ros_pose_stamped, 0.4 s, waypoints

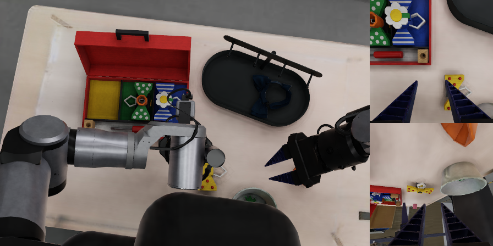R 253 -183 116, -25 58 -78, -91 -42 -2, 31. L 290 28 81, 24 3 -97, 11 -99 -1, 54. Camera 137 10 1222, 18 2 -98, 14 -99 0
right_pose: {position: {x: 0.2528, y: -0.1832, z: 0.1157}, orientation: {x: -0.795, y: 0.506, z: 0.277, w: 0.186}}
right_gripper: {position: 0.0308}
left_pose: {position: {x: 0.2903, y: 0.0279, z: 0.0814}, orientation: {x: -0.991, y: -0.054, z: -0.119, w: 0.009}}
left_gripper: {position: 0.0543}

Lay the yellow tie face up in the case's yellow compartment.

right_pose: {position: {x: 0.2530, y: -0.1833, z: 0.1158}, orientation: {x: -0.795, y: 0.507, z: 0.277, w: 0.186}}
right_gripper: {position: 0.0302}
left_pose: {position: {x: 0.2261, y: -0.0378, z: 0.0832}, orientation: {x: -0.978, y: -0.047, z: -0.201, w: 0.012}}
left_gripper: {position: 0.0418}
